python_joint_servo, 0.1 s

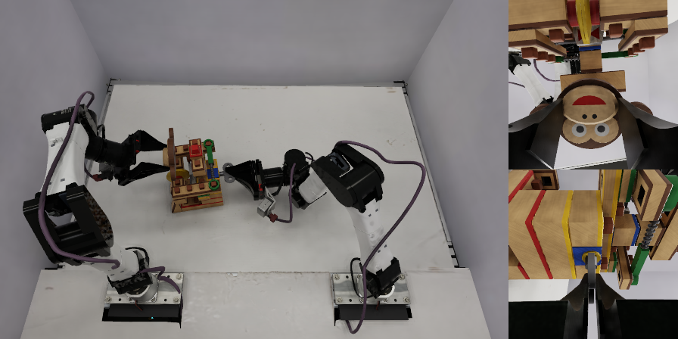R joints 35 129 48 79 -63 -88, 307 81 114, -17 99 -1, 0 1 100, 6. L joints 19 88 77 -84 46 -71, 273 247 240, 15 -70 -70, 99 14 7, 59. Camera -167 21 965, 49 -1 -87, 0 -100 1
right.servo_j([0.602, 2.245, 0.836, 1.383, -1.108, -1.542])
right.gripper.move(0.006)
left.servo_j([0.331, 1.544, 1.351, -1.471, 0.807, -1.240])
left.gripper.move(0.059)

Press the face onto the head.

right.gripper.move(0.000)
left.servo_j([0.305, 1.560, 1.254, -1.392, 0.909, -1.290])
left.gripper.move(0.018)
